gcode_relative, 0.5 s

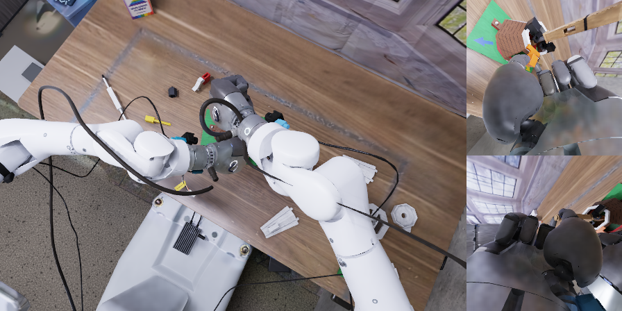R 578 -10 326, 77 1 -64, -2 -100 -4, 12, tips -32 -156 233, -32 -175 235, -13 -152 139, 9 -147 136, 26 -157 126. L 502 -29 189, 61 26 -75, 38 -93 -1, 13, tips -33 147 234, -33 169 234, -12 143 142, 9 141 144, 23 151 131. Camera 318 -134 956, 20 11 -97, 48 -88 0

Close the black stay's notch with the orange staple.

T1 G91 G1 X0.0 Y0.0 Z0.0 A0.0 B0.0 C0.0 S0.0
T2 G91 G1 X13.5 Y-6.0 Z-0.1 A0.4 B-0.1 C-1.3 S0.0
